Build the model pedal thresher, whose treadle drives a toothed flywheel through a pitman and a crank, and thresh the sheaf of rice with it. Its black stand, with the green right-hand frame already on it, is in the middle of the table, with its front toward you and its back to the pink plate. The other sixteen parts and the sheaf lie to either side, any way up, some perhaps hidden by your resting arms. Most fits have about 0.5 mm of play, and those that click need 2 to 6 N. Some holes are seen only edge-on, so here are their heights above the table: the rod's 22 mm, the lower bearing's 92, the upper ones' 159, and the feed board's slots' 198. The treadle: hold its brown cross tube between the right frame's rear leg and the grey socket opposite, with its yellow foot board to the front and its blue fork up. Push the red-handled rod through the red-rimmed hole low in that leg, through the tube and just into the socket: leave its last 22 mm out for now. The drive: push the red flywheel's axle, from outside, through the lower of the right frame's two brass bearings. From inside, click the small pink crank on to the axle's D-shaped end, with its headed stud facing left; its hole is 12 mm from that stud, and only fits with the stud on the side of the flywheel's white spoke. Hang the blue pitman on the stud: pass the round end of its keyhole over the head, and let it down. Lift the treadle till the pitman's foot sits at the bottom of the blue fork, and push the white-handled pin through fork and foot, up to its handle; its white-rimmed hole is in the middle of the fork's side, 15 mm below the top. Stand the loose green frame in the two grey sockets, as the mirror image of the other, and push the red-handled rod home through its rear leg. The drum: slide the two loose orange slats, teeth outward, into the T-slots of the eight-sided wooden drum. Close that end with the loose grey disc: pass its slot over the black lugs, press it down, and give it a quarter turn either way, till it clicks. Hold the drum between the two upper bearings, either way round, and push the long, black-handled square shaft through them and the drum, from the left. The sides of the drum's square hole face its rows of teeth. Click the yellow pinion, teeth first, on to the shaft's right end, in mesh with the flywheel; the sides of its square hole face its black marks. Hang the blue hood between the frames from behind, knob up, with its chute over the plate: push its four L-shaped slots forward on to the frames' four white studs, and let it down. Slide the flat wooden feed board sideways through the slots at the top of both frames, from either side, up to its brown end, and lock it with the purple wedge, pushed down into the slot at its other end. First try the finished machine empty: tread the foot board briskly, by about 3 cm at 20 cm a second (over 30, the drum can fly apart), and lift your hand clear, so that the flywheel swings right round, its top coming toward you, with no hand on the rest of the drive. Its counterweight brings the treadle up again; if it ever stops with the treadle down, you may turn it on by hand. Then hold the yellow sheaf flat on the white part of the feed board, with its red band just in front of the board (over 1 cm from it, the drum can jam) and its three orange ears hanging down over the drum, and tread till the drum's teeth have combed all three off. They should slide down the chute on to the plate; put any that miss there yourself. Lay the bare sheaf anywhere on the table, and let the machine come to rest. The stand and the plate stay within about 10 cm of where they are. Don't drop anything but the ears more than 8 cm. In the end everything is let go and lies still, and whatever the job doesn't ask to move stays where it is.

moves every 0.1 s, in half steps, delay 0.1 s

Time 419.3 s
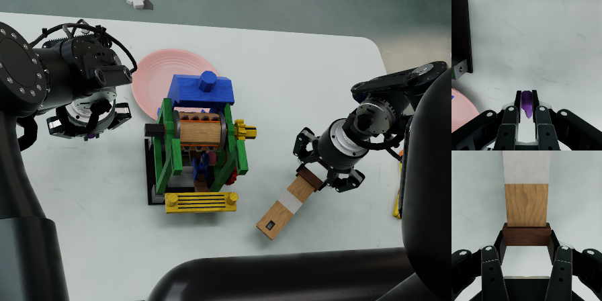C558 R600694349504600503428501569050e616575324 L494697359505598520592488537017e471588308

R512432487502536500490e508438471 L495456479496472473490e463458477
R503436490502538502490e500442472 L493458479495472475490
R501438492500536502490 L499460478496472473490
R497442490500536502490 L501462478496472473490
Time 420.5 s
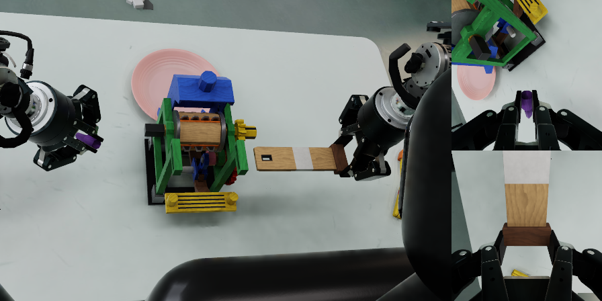C558 R596665343500600500488500599050e620552310 L498676343551583522535456583017e447578289

R494496497 L508468487494474473490
L510468487494474471490
L510468489496474471490
Re486494498 L507468491494472471490
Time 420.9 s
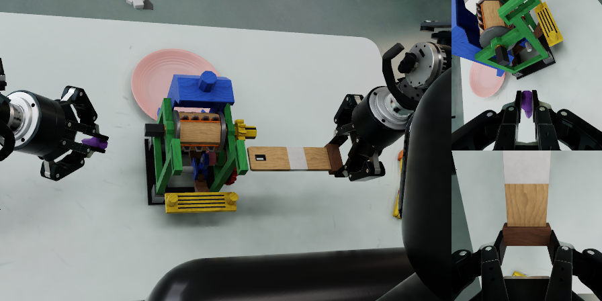C558 R595665342500600500487500599050e618551309 L501670341562572530509456589017e441579282

Re484494498 L507468493494472471490
L505468495494474473490
L503468492494474473490
L503466496496474471490
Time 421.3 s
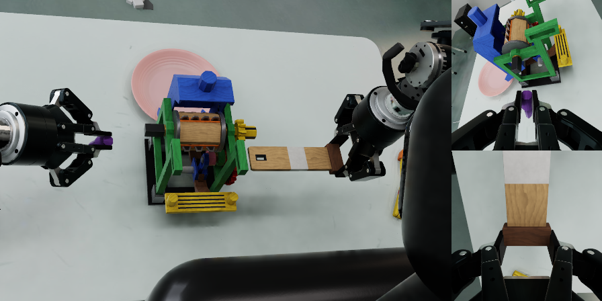C558 R595664342501600501487500599050e617551309 L502663339570560539483461590017e437580275

L503468496496474471490
L501468496494472471490
L501468496494472471490
L500468498494474473490
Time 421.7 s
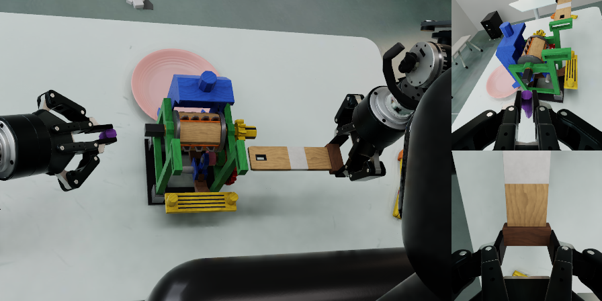C558 R595664342501600501488500599050e616551309 L503656339572546551458471586017e434581269

Re484496500 L501468496494474473490
Re484496500 L501468496494474471490
L499472494494476473490
L499482496496486483490
